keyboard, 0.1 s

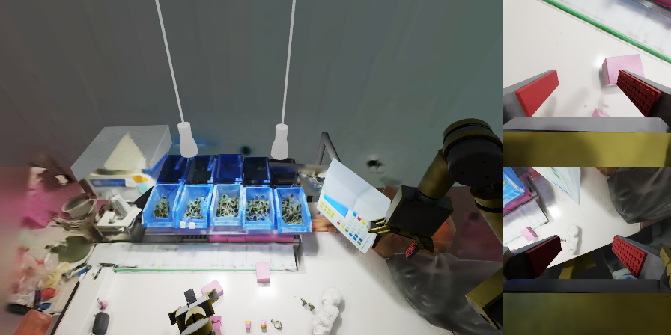R 363 573 331, 1 100 -1, 92 -1 -40, 73. L -190 854 301, -23 86 45, 88 -1 48, 82. Base. Camera 914, 0 66 75, 100 0 0

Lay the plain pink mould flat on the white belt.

R> x1 L> d6 r14 w8 k1 q1 l1
